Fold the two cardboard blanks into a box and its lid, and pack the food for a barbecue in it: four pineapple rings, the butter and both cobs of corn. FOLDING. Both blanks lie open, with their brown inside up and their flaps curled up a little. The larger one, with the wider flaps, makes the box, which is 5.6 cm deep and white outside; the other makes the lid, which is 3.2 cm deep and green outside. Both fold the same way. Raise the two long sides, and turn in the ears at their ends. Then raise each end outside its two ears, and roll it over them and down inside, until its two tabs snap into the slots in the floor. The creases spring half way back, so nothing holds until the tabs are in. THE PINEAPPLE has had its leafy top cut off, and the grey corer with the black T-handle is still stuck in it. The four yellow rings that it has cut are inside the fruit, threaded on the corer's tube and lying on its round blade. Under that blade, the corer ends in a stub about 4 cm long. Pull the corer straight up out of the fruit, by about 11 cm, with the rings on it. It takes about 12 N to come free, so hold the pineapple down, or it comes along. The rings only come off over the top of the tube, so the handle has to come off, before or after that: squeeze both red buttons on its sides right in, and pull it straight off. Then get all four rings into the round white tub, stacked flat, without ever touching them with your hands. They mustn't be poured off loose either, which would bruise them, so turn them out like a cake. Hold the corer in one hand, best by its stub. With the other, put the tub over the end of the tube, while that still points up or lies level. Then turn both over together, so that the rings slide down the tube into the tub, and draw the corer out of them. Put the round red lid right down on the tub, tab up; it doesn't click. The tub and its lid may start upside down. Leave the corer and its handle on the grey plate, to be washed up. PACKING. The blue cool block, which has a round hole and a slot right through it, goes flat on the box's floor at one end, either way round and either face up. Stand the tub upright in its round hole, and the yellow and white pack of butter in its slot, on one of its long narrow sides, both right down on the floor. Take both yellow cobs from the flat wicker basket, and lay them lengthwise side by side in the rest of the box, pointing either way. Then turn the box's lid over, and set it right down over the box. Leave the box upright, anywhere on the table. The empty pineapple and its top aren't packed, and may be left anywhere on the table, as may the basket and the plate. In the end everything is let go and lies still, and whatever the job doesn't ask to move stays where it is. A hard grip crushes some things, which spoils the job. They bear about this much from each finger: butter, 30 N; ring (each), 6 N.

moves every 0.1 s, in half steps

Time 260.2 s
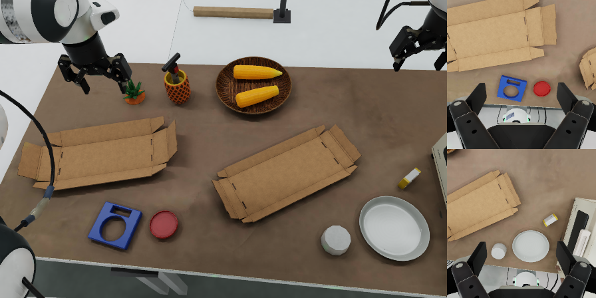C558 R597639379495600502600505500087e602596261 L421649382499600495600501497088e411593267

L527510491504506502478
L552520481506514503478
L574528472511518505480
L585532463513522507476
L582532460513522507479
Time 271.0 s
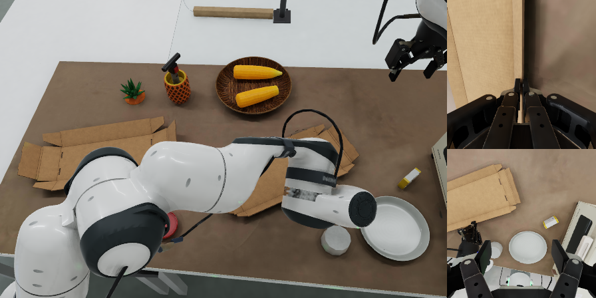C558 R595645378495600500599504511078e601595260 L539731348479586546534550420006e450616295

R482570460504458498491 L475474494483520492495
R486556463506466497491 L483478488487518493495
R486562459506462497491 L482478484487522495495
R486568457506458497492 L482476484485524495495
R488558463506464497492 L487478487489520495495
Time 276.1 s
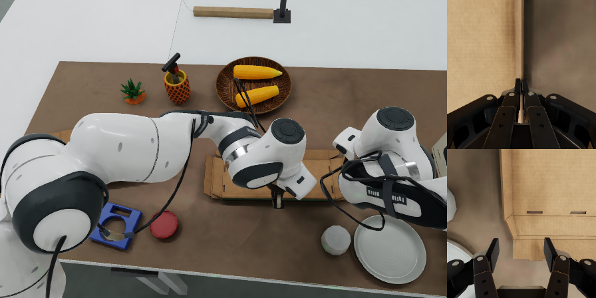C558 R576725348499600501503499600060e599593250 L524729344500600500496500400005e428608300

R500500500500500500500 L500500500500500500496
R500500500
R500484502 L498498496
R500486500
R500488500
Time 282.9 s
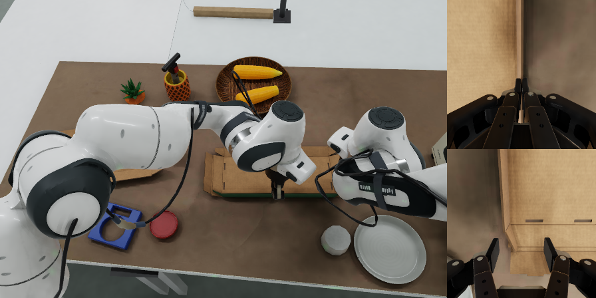C558 R574729351499600500504500600060e598595257 L525728347498599490497490401004e429612305

R502500496 L498526504
L498526504
L496526504
L496526504
L496526504
L496526504
R503508506 L496526504
R503514512 L496526504
R503514530 L496526504
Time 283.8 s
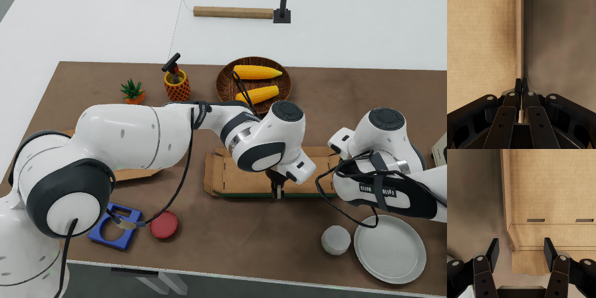C558 R574729351499600500503500600060e598594256 L525728347498599490497490401004e429612305

R503514548 L496526504
R494514559 L496526504
R487512568 L496526504
R497490575482500500500 L498526504
R510468579464500500500 L498526504
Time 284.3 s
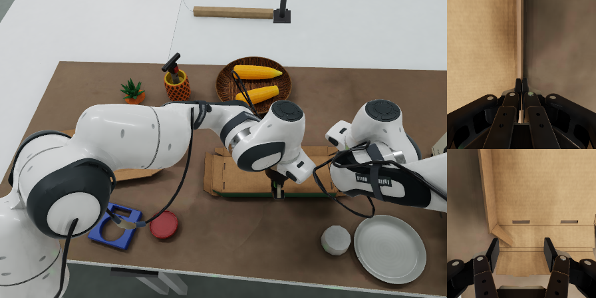C558 R574729356499600500503500600060e597596261 L524728348498599490498490401004e429612305

R514464595454500501500 L498526502
R509472612452498503500 L498526500
R502492614452496507500 L498526500
R492516615453496509500 L498526500
R486532618453496511500 L498526500
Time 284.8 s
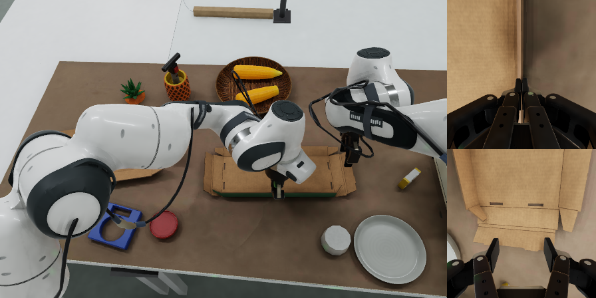C558 R578720372503597474506526596060e596605280 L524728348498599490498490401004e429612305

R482536598461496510500 L498526500
R481554574469496511500 L498526500
R481568548475496511500 L498526500
R481550514481496512500 L498526500
R483524488487496511500 L498526500
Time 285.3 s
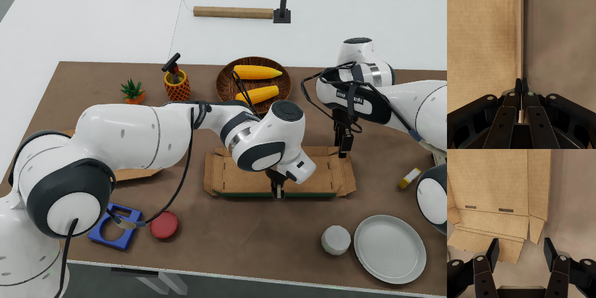C558 R578729382502592461506539592060e595619298 L524728348498599490498490401004e429612305

R483500470491496511500 L498526500
R482484460493496511500 L498526500
R475480450493496511500 L498526500
R468478445493496511500 L498526500
R482478466504486520509 L498526500
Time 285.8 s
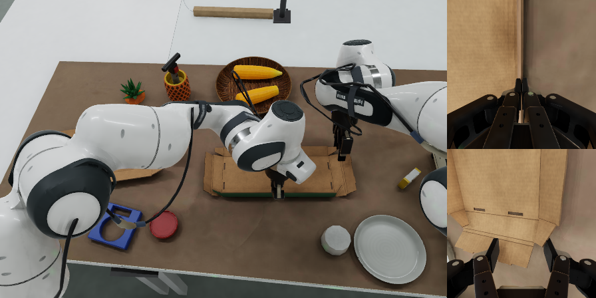C558 R576727378502592461505539592060e595616296 L524728348498599490498490401004e429612305

R500478484513476527509 L498526500
R514482503520466534509 L498526500
R525482510522462538500 L498526500
R523490510516458539509 L498526500
R515498509508452537509 L498526500
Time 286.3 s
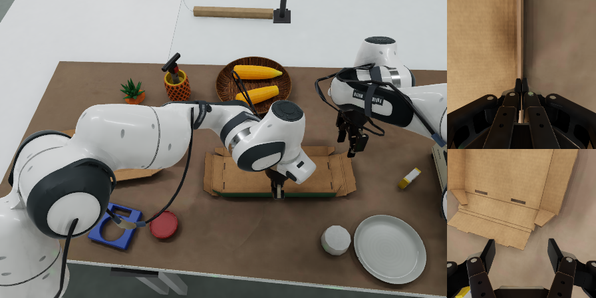C558 R581723380495595471481528594073e599611290 L524728348498599490498490401004e429612305

R507506509504448538508 L498526500
R499510514502446536500 L498526500
R498512520500446536507 L498526500
R499514526498446536507 L498526500
R491532527500456540507 L498526500
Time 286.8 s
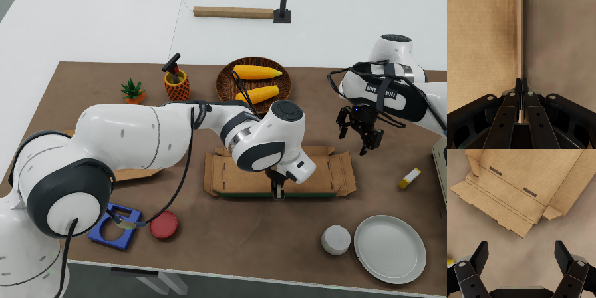C558 R585723382489595471449520583085e603612291 L524728348498599490498490401004e429612305

R486544523500466542500 L498526500
R484546518500476538500 L498526500
R482544518501484534500 L498526500
R478540520503488530500 L498526500
R476534519505492526500 L498526500
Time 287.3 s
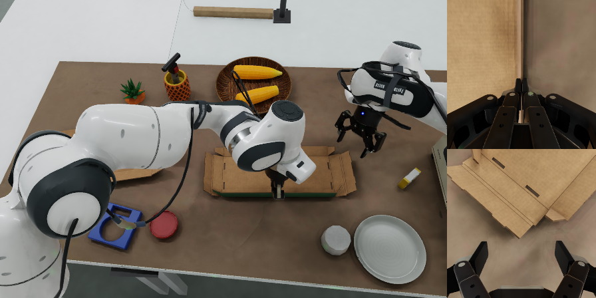C558 R585729383479593469437511577085e607615294 L524728348498599490498490401004e429612305

R476532517504494524500 L498526500
R477530514504494524500 L498526500
R479530512502494522500 L498526500
R481532510502496522500 L498526500
R481528508502496520500 L498526500
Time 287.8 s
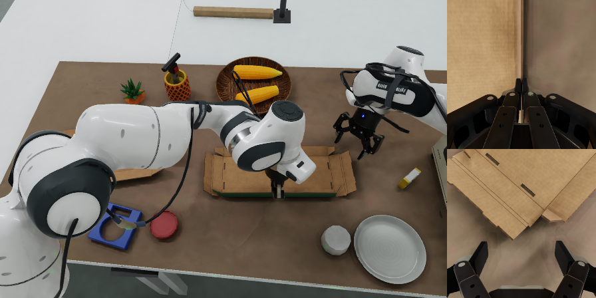C558 R584733384473592470435506576085e608617296 L524728348498599490498490401004e429612305

R481522508502496518500 L498526500
R483516508502496516500 L498526500
R483512508503498514500 L498526500
R483512508503498514500 L498526500
R484512506501498512500 L498526500
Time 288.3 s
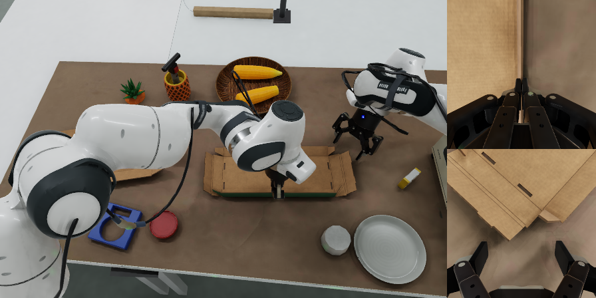C558 R583734384470591471435503576085e609618297 L524728348498599490498490401004e429612305

R488512503501498510500 L498526500
R494510503501498506500 L498526500
R496504504 L498526500
R498500504 L498526500
R498496504 L498526500
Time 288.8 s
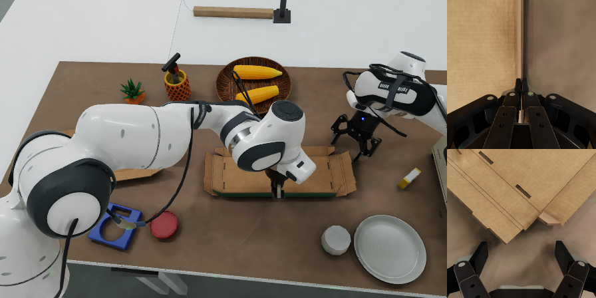C558 R582736384467590471434500575085e610619298 L524728348498599490498490401004e429612305

R498496504 L498526500
R500496504 L498526500
R500496502 L498526500
L498526500
L498526500
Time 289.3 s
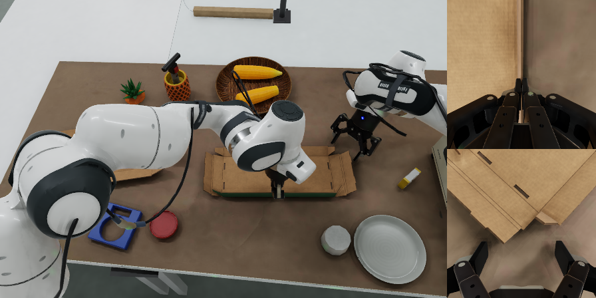C558 R582735385467590471434500575085e609619298 L524728348498599490498490401004e429612305

R488498499498496500500 L498526500
R474498497498492500500 L498526500
R461498496498490500492 L498526500
R457500494498486498492 L498526500
R464500486498482498492 L498526500
R475498476498478496500 L498526500
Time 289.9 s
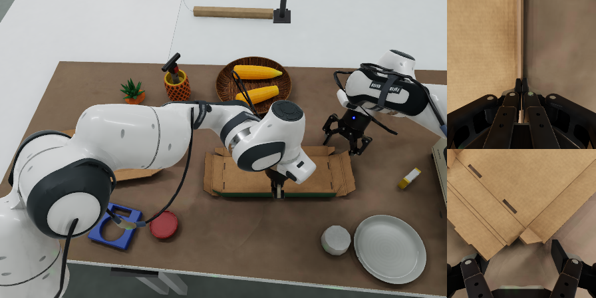C558 R574734385467589470430498571077e608619298 L524728348498599490498490401004e429612305

R488494465500474498490 L498526500
R498490456502472500490 L498526500
R503486449502484502491 L498526500
R504488435500494502500 L498526500
R501490434498516500491 L498526500
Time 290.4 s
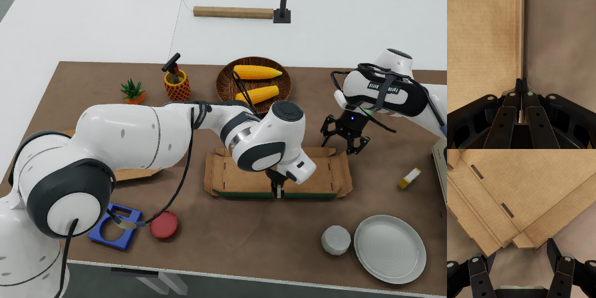C558 R573732384467590471425494566067e607617296 L525728348498599490497490401004e429612305

R499490434498532500491 L498526502
R498492436496544498491 L498526502
R499496434491550495500 L498526502
R496496438487554491500 L498526502
R494498442483554490500 L498526502
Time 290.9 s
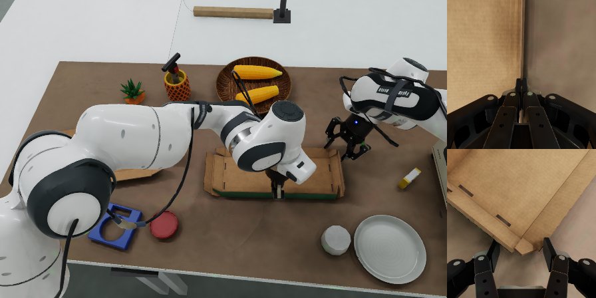C558 R572731381460589480443493582059e608612290 L525728348498599490497490401003e429612305

R492498444481554488500 L498526502
R492498444479554488500 L498526502
R493496446472548483500 L498526502
R493496446466540479500 L496526502
R493494448459526474500 L496526502
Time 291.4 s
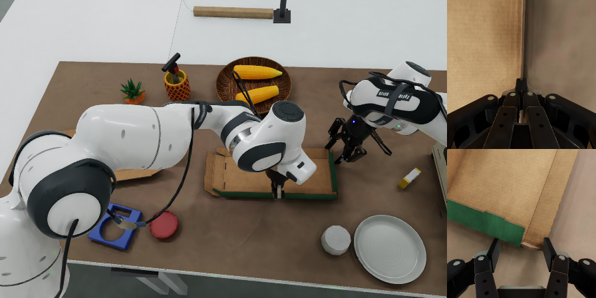C558 R571730379458589484471504596059e606609287 L525728348498599490497490401003e429612305

R493492448451514469500 L496526502
R489492453450512465500 L496526502
R488498465456514460500 L498526504
R489508473470522457500 L498526504
R492512485483530453500 L498526504
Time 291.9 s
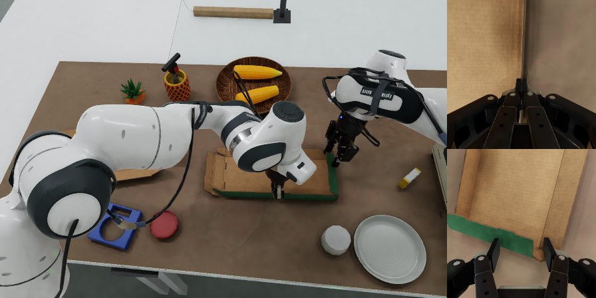C558 R568727374473590466486531594059e602611290 L525728347498599490497490401003e429612305

R495510490499532454500 L498526504
R495508492511530455500 L498526504
R497508492524526455500 L498526504
R501510488534524456500 L498526504
R507510493525518467507 L498526504
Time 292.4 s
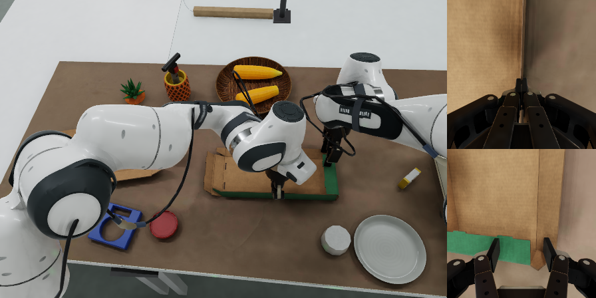C558 R565728376490597477508524597059e597609287 L525728348498599490497490401003e429612305

R514514501514514478507 L498526504
R524516504503524488507 L498526504
R533518509497536490500 L498526504
R535518509493546493500 L498526504
R529518507492552497500 L498526504
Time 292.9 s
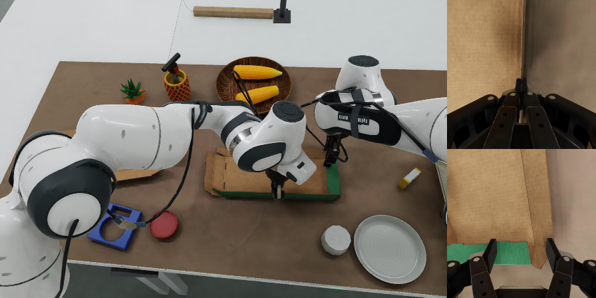C558 R567728376492598480523521595065e596608285 L525728348498599490497490401003e429612305

R526518503490556499500 L498526504
R528520499488558499500 L496526502
R529518493488560499500 L496526502
R527516487488560499500 L496526502
R522514482488560501490 L496526502
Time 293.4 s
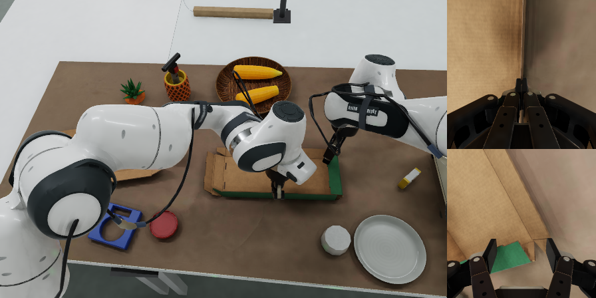C558 R569729378483596480553527581065e597608286 L525728348498599490497490401003e429612305

R520512478488560501490 L496526502
R517508474490560501490 L496526502
R520510476492560501500 L496526502
R517510474494560501494 L496526502
R514508475494560501494 L496526502
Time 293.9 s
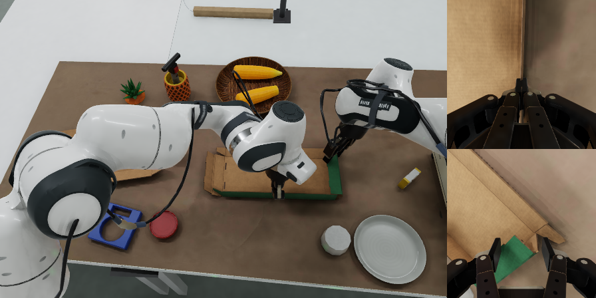C558 R570729377471594481576534556056e599607284 L525728348498600490497490401003e429612305

R510506475496562500487 L496526502
R508508477498562500492 L496526502
R504506476498562502486 L496526502
R501506472496562502491 L496526502
R499506468496560502485 L496526502
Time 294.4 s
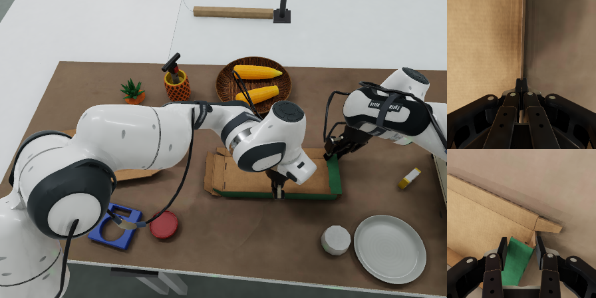C558 R570728377462592494590539521039e599604280 L525728348498600490497490401003e429612305

R496504462494560503488 L496526502
R494510460497546486490 L496526502
R492516461495534470491 L496526502
R490520463496520456485 L496526502
R490524463495510446486 L496526502
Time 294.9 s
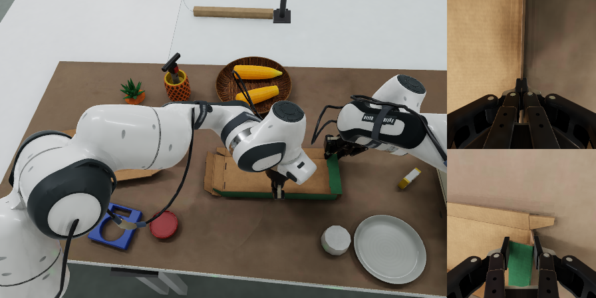C558 R570728377472596502596528499033e598602276 L525728348498600490497490401003e429612305

R494528464496504442486 L496526502
R497530466496502440490 L496526502
R499528466494500456490 L496526502
R499528466493500473490 L496526502
R501526466490500485490 L496526502
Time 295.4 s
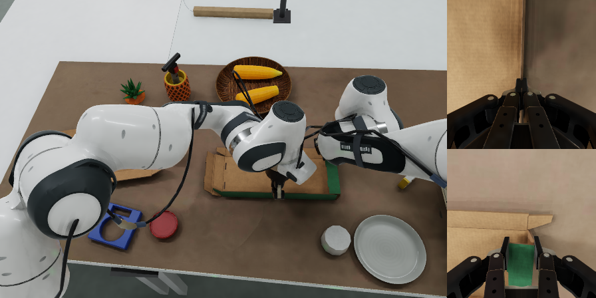C558 R569729377496600505600504497033e594602275 L525728348498600490497490401003e429612305

R499526466491500489490 L496526502
R499526466489500491490 L496526502
R499526466489500491490 L496526502
R499526466489500491490 L496526502
R499526466489500491490 L496526502
R499526466489500491490 L496526502
R499526466489500491490 L496526502
R498512484495500494490 L496526502
R498496500500500500490 L496526502
R498454500500496500490 L496526502
R500412500500492500490 L496526502
R504414500500478504514 L496526500
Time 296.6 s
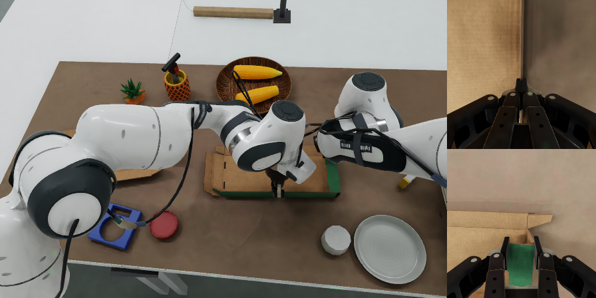C558 R569725379496600505600504500033e594601274 L525728349499600491498491400003e429612305

R510428497499464506505 L496526496
R516456494499454508505 L497526492
R519478494499450508500 L497526488
R519494492497448508504 L497526488
R515500490497446508506 L497526488
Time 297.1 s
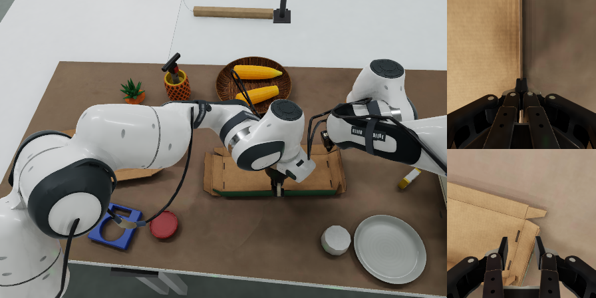C558 R571718380489599505596509528041e596600271 L525728349499600491498491400003e429612305

R513502493497446508506 L497526488
R512502495497446508500 L497526488
R510504497495446509507 L497526488
R510506499495444509507 L497526488
R510506501495444509506 L497526488
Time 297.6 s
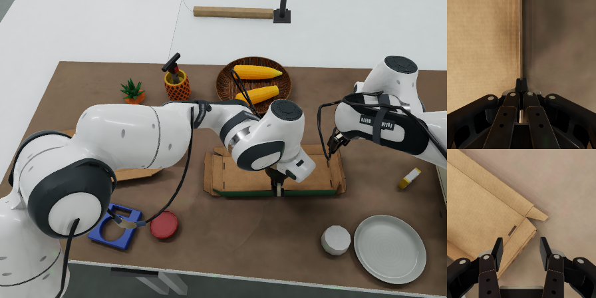C558 R573718380483599501580513559051e598600273 L525728349499600491498491400003e429612305

R510506503497444508500 L497526488
R510506503497446510506 L497526488
R508506503497446510507 L497526488
R510506503497446510507 L497526488
R510506503497446510500 L497526488
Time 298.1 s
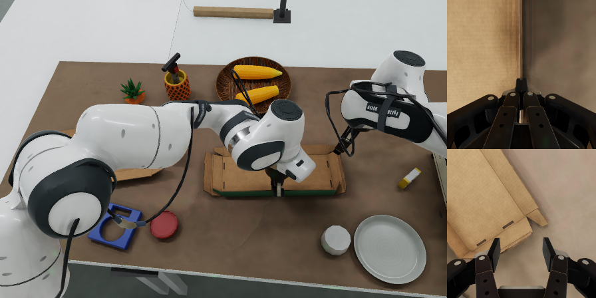C558 R576719381479598495555516582057e599602277 L525728349499600491498491400003e429612305

R508506503497446510507 L497526488
R508504503495444511507 L497526488
R509504505495444511506 L497526488
R511504505497446510500 L497526488
R511506507497446510507 L497526488
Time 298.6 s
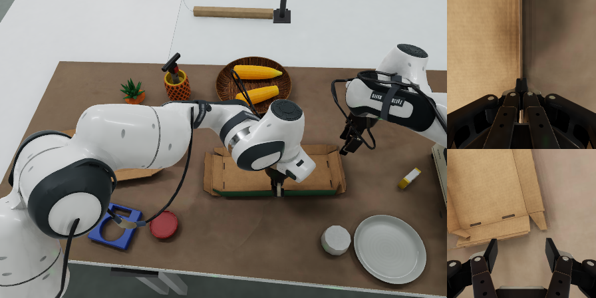C558 R578720382477596487522519596064e601605281 L525728349499600491498491400003e429612305

R511506505497446510507 L497526488
R511504505497446510507 L497526488
R513504505497444510500 L497526488
R515504507497444508506 L497526488
R519506506497444508506 L497526488
